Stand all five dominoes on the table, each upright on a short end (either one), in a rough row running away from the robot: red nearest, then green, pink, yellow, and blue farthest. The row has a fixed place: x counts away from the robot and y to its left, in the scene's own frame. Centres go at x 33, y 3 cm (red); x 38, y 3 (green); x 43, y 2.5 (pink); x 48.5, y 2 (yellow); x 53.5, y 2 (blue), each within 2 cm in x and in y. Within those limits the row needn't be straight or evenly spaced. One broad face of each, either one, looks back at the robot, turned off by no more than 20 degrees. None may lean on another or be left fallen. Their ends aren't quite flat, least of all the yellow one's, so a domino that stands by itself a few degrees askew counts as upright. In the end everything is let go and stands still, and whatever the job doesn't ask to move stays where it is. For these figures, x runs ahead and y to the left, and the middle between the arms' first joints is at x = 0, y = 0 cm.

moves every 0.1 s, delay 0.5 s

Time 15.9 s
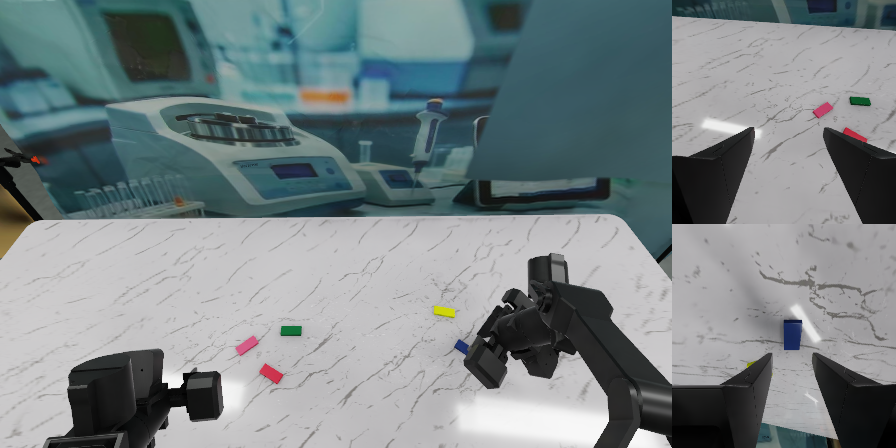C546 R564667330469591527435500424036 L432645308492566574600501510063

R497517502
R498517502499499500500
R499512501
R500509500
R500504501501500500477
R500503501501500500477
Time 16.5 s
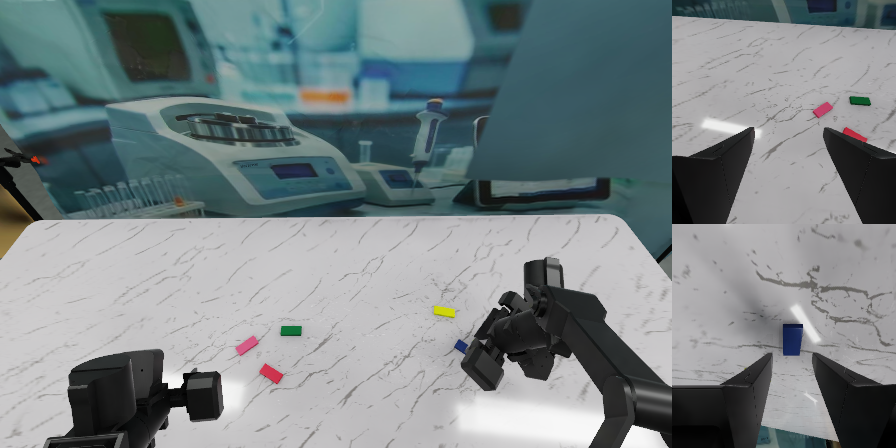C546 R563671330469591527435501424036 L432645308492566574600501509063

R500500500500500500489
hold
hold
hold
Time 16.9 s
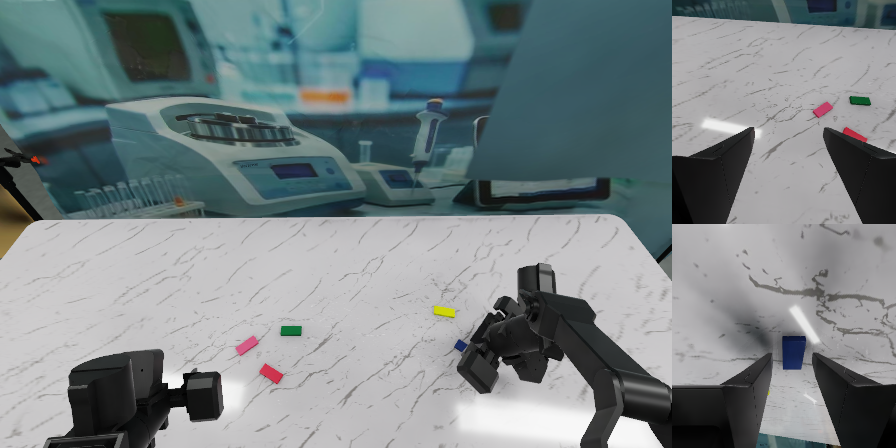C546 R562675330469591526436500423024 L432645308492567574600501509063

R500500501500500500507
hold
hold
hold
